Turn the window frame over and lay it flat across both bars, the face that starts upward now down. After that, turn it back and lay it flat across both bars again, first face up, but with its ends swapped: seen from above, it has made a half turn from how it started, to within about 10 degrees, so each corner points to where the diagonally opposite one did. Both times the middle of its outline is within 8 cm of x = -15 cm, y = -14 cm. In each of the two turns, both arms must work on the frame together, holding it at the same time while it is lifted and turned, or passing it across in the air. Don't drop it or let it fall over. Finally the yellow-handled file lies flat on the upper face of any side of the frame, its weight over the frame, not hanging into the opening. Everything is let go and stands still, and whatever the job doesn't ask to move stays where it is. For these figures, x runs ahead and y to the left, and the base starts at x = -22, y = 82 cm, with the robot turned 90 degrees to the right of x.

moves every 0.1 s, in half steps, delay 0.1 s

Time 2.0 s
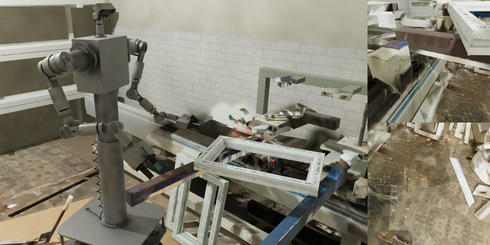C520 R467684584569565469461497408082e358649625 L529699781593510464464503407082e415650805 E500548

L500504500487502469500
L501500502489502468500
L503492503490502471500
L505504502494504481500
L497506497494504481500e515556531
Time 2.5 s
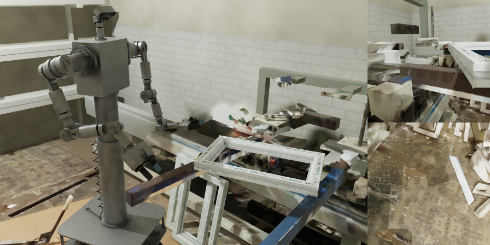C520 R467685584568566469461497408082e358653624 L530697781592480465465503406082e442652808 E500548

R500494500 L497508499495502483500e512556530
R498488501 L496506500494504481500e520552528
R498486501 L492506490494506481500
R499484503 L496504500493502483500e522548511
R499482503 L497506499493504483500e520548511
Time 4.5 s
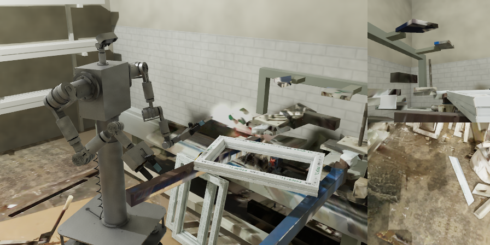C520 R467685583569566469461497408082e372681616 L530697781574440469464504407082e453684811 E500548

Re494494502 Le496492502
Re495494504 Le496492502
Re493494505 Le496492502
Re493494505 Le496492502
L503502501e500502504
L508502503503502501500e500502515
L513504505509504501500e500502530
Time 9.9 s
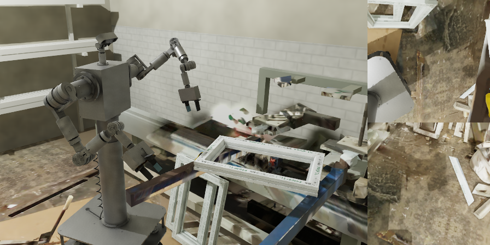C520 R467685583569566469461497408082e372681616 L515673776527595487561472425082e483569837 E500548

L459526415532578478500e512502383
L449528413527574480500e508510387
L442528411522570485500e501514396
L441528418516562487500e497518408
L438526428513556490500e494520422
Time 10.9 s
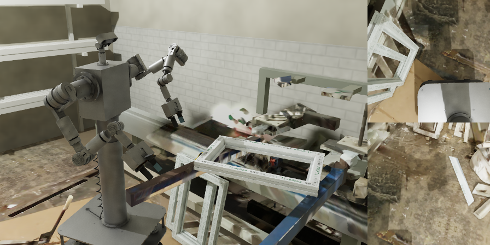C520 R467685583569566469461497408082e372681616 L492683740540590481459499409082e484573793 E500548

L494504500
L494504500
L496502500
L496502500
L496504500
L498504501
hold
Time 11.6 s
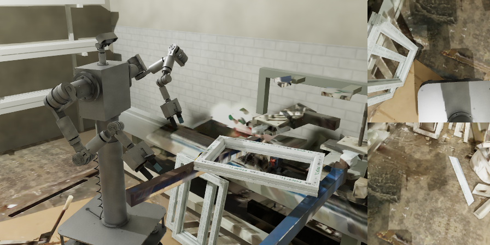C520 R467685583569566469461497408082e371681615 L491683739540590480457499410082e484574792 E500548

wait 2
R493506492500502500500e490504497
R470518465496506500500e462508485
R442532433488512498500e422514474
R416542411484514498500e388510464
R394542401481512501500e363500455
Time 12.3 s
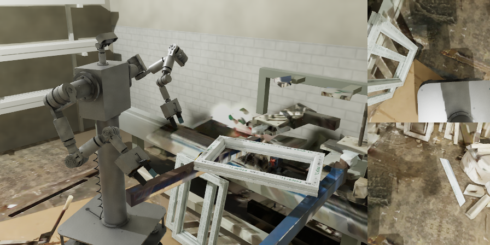C520 R459689574568562461456492411082e360681611 L491683739539590480457499410082e484574792 E500548

R379530400475506502500e343480450
R376514414471498503500e332458450
R384502437470490506500e336432448
R402490467473480507500e351410448
R423488497479472511500e376394451
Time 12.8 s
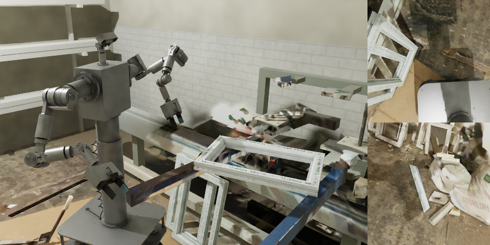C520 R429691553569551448458471414082e320671599 L491683739539590480457499410082e484574792 E500548

R439490521484468513500e403386453
R457494537488466513500e429390460
R469500545495468513500e453404465
R478504541497476510500e472426475
R487504527499486507500e488458486
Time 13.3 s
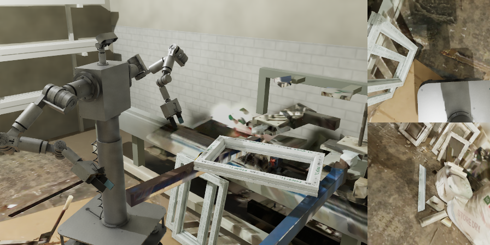C520 R417688560577552464487458410082e298645588 L491683739539590480457499410082e484574792 E500548

R494504511500494504500e496484495
hold
hold
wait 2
R497502499e498500501
R490504497503500503500e495488498
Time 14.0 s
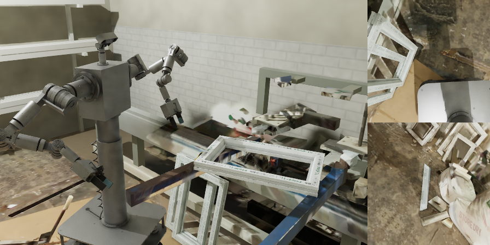C520 R416689563578554468492457410082e296639586 L491683739539590480457499410082e484574792 E500548

R481508497507498506500e492470490
R474508495509496507500e488454487
R468510496513496510500e491440482
R467508498513494512500e495426478
R470502501516494513500e505416474
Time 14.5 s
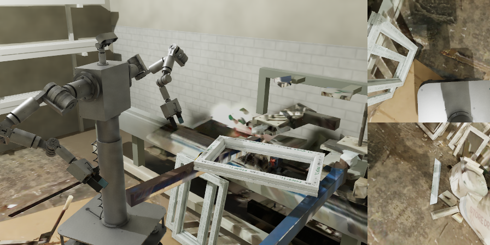C520 R410690563575561476498466406082e295628583 L491683739539590480457499410082e484574792 E500548

R475498508518492512500e514410471
R486494519520490511500e528404469
R496492528527490513500e546404464
R512490540531488511500e565408463
R529488555532488509500e582420462
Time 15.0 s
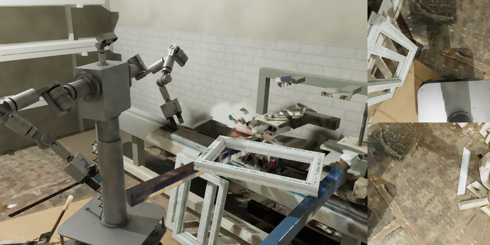C520 R407688569570572497508488401082e303604574 L491683739539590480457499410082e484574792 E500549

R543492573535486507500e597434462
R554496590540486507500e613450464
R568494606544488506500e625468468
R570504627550490505500e633492471
R572502639554492504500e636514478
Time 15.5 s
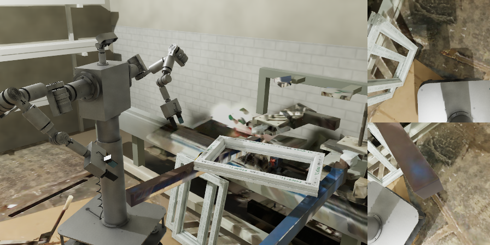C520 R422685592565569533518528406082e331590565 L491683739539590480457499410082e484574792 E500549

R571502646558494504500e633534486
R570500649560496503500e628554495
R565500646560500503500e616570504
R558496641561504505500e604584511
R551494628560508508500e587590518
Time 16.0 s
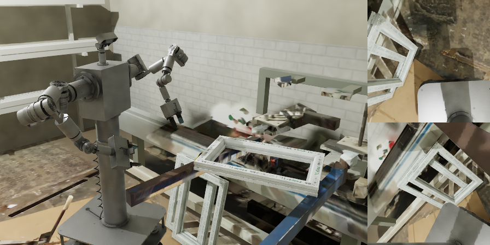C520 R442683631563541566519575436082e364601564 L491683739539590480457499410082e484574792 E500548

R545494615558512509500e575594525
R540494598556514509500e562592529
R534494581549514510500e548586532
R529496564543516510500e534578531
R522498549536514509500e525568529
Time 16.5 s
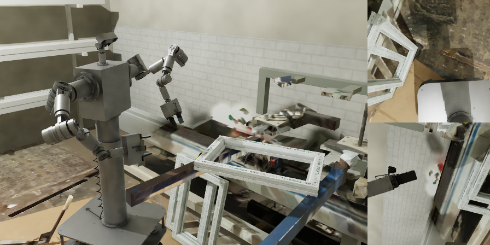C520 R454680657570510571506598480082e382624570 L491683739539590480457499410082e484574792 E500548

R517502536529512508500e517556525
R513502525521510504500e510542520
R506502515512504502500e505524511
R502502506e502508504
hold
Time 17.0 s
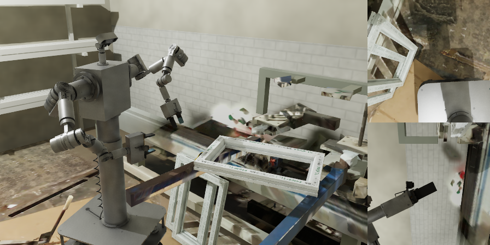C520 R457680665576500565500600500082e386636575 L491683739539590480457499410082e484574792 E500548

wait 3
B505500500
B510501500
B515501500
B518501500
B519501500
B519501500
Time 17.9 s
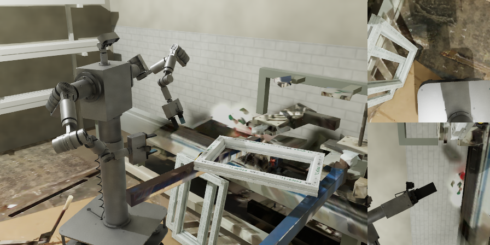C520 R461680663576499565500600500082e389636574 L494683738539590480457499410082e487574791 E500548

B519501500
B519501500
B519502500
B519502500
B519502500
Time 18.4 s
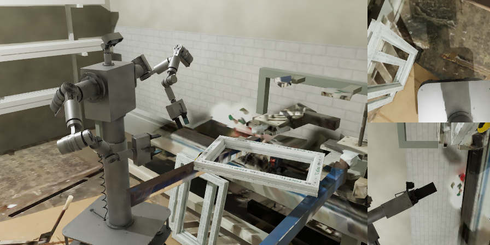C520 R467680661576499565500600500082e395636572 L500683735539590480457499410082e493574788 E500548

B519502500
B519501500
B519501500
B519501500
B519502500
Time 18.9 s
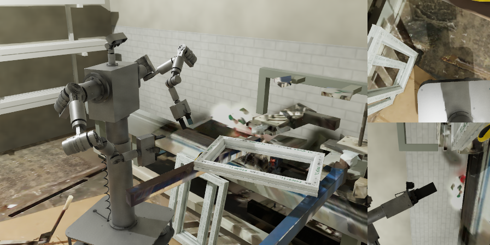C520 R473680659576499565500600500082e401636570 L506683733539590480457499410082e499574786 E500548

B519502500
B519502500
B519502500
B519501500
B518501500
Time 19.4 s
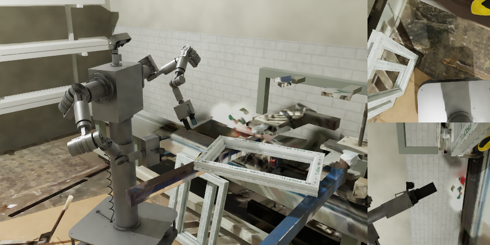C520 R479680656576499565500600500082e407636567 L512683731539590480457499410082e505574784 E500548

B518501500
B518502500
B519502500
B519502501
B519502501
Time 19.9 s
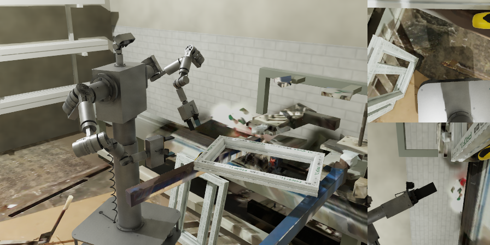C520 R485680654576499565500600500082e413636565 L518683729539590480457499410082e511574782 E500548

B519502500
B519502500
B519501500
B519501500
B519501500
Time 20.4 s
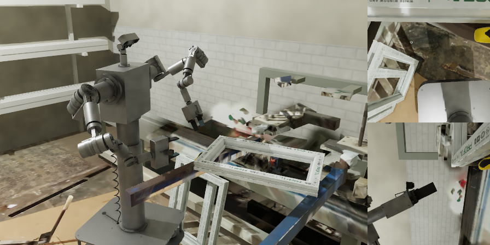C520 R491680652576499565500600500082e419636563 L524683726539590480457499410082e517574780 E500548

B519501500
B519502500
B519502500
B519502500
B519502501
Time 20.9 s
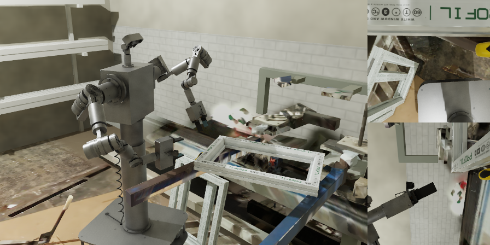C520 R497680650576499565500600500082e425636561 L530683724539590480457499410082e523574777 E500548

B519502501
B518502500
B518501500
B518501500
B519501500
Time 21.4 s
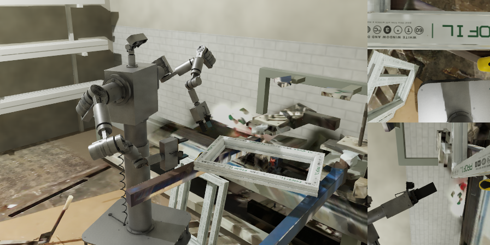C520 R503680648576499565500600500082e431636559 L536683722539590480457499410082e529574775 E500548

B519501500
B519502500
B519502501
B519502500
B519502500
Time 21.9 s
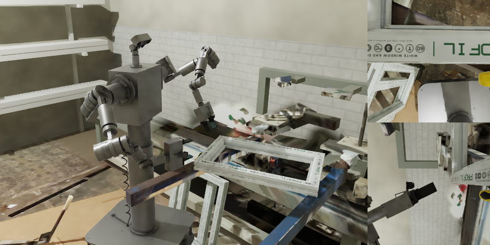C520 R509680645576499565500600500082e437636556 L542683720539590480457499410082e535574773 E500548

B519502500
B519502501
B519501500
B519501500
B519501500
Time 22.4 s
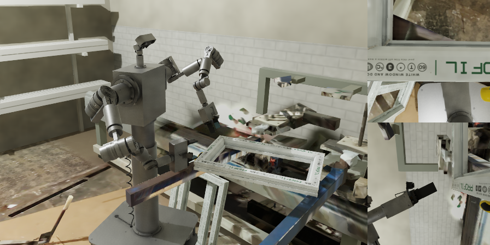C520 R515680643576499565500600500082e443636554 L548683718539590480457499410082e541574771 E500548

B519502500
B519502500
B519502501
B519502501
B518501500
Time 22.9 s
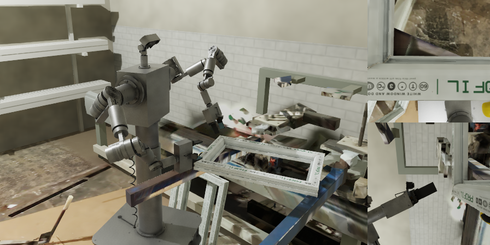C520 R521680641576499565500600500082e449636552 L554683715539590480457499410082e547574768 E500548

B518501500
B518501500
B519502500
B519502500
B519502500
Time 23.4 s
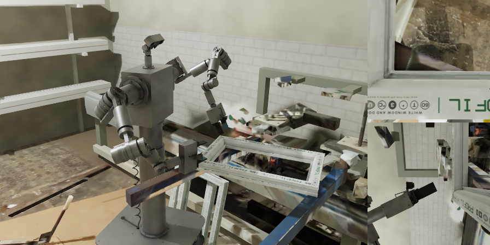C520 R527680639576499565500600500082e455636550 L560683713539590480457499410082e553574766 E500548

B519502500
B519502501
B519502500
B519501500
B519501501
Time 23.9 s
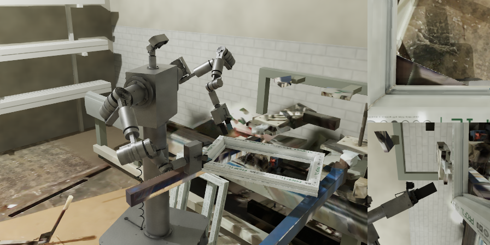C520 R533680637576499566500600500082e461636547 L566683711539590480457499410082e559574764 E500548

B519501500
B519501500
B519502500
B519502500
B519502500
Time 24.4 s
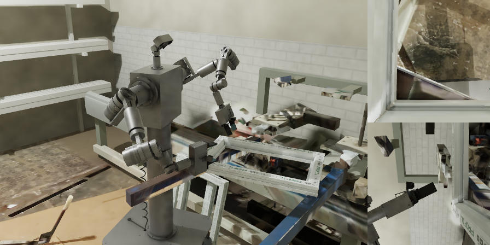C520 R539680634576499566500600500082e467636545 L572683709539590480457499410082e565574762 E500548

B519502501
B518502500
B518502500
B518501500
B519501500
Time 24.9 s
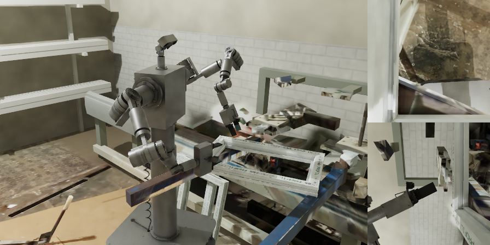C520 R545680632576499566500600500082e473636543 L578683707539590480457499410082e571574760 E500548

B519501500
B519502501
B519502501
B519502500
B519502500
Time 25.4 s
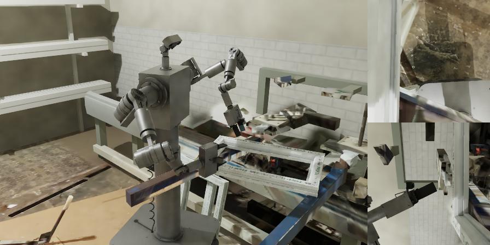C520 R551680630575499566500600500082e479636541 L584683704539590480457499410082e576574758 E500548

B514501500
B509501500
hold
hold
hold
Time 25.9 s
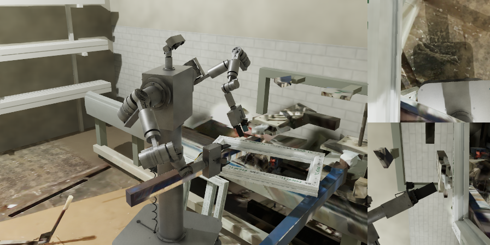C520 R555680629575499566500600500082e483636539 L587683703539590480457499410082e581575757 E500548

hold
L513506501e506506509
L550522506499500503500e519520527
L590542519e533536549
L612554541e537548558
L602554554502500499500e532546556
L568538544e520530537
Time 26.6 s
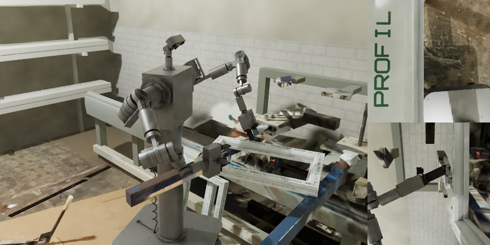C520 R555680629575499566500600500082e483636539 L607692708539590479456498410082e587581765 E500548

L525516520e506512515
L504504505
hold
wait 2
R501510497e501506502
R505536496e505522511
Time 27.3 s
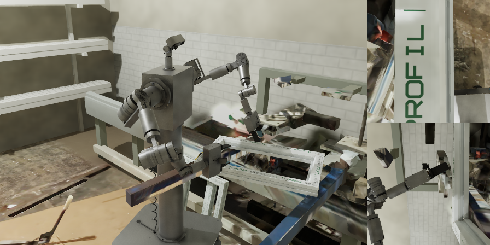C520 R555680628576499566500600500082e483637540 L613696712539590480456499410082e589584770 E500548

R507566497499502503500e507542523
R506588498e507558532
R500596500e503566540
R494594507e500568543
R492584507e498562542
